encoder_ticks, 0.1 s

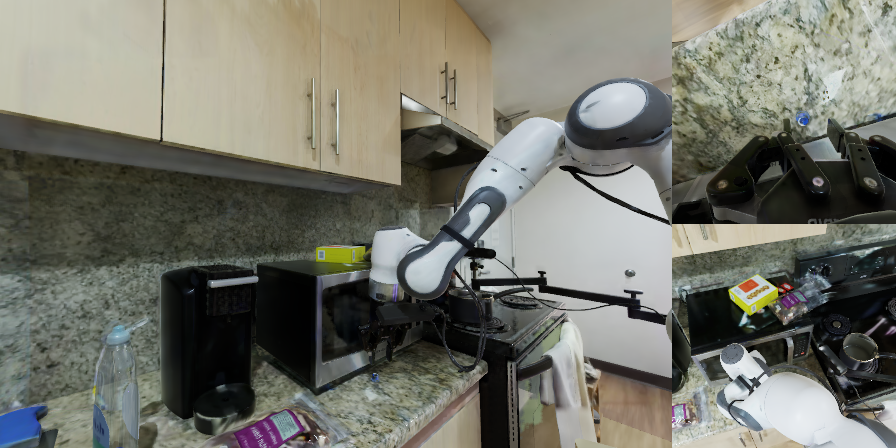R joints -54 14 41 -128 -26 147 50, 560 -146 30, 13 -12 -98, 69 73 0, 46. Camera 327 539 353, 47 -88 4, -88 -47 0
1430,2211,2512,586,1752,3719,2615,46

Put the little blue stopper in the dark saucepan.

1441,2236,2495,596,1734,3728,2613,46
